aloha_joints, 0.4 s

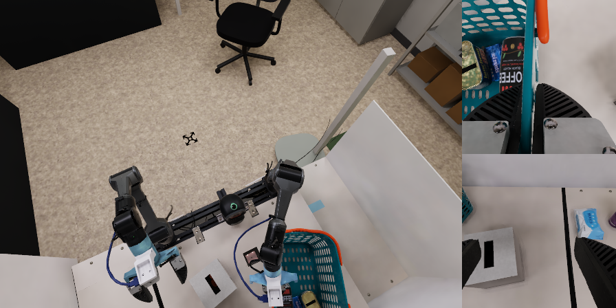R joints 1 41 -68 1 70 0, 210 -274 491, 78 4 -62, 4 -100 -1, 93. L joints -42 101 -85 20 53 -23, 383 39 311, 51 -9 -85, -40 -90 -15, 8. Camera 247 -72 1352, -38 18 -91, 43 90 0
[-0.726, 1.759, -1.482, 0.345, 0.923, -0.409, 0.08, 0.024, 0.711, -1.194, 0.013, 1.223, 0.004, 1.00]

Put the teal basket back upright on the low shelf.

[-0.711, 1.694, -1.505, 0.368, 0.969, -0.369, 0.00, 0.024, 0.711, -1.194, 0.013, 1.223, 0.004, 1.00]
